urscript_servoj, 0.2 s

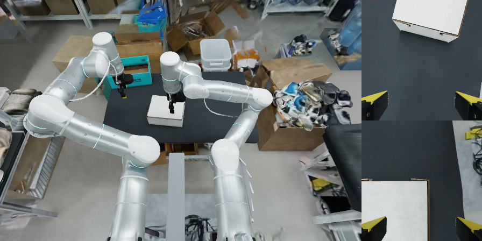R joints -1 37 22 126 -78 -16 -80, 636 56 227, 0 0 -100, -99 13 0, 85. L joints 127 86 8 96 54 14 -11, 739 392 270, 0 0 -100, -99 -12 0, 85. Camera -117 -18 1266, 53 2 -85, 0 -100 -2
servoj([-0.0220, 0.6467, 0.3799, 2.2023, -1.3621, -0.2830, -1.4021]) # right
rq_move(1) # right
servoj([2.2082, 1.4969, 0.1328, 1.6739, 0.9388, 0.2404, -0.1992]) # left
rq_move(1) # left

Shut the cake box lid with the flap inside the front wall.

halt
